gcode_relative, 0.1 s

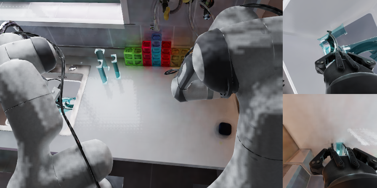R 509 -152 221, 26 -2 -96, -1 100 -2, 39. L 449 551 46, 19 -31 -93, -85 43 -32, 6. Camera -106 -12 1117, 53 11 -84, 10 -99 -6

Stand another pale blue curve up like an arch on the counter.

T1 G91 G1 X-0.9 Y0.1 Z3.1 A0.0 B0.0 C0.0 S38.8
T2 G91 G1 X0.0 Y0.0 Z2.4 A0.0 B0.0 C0.0 S0.4
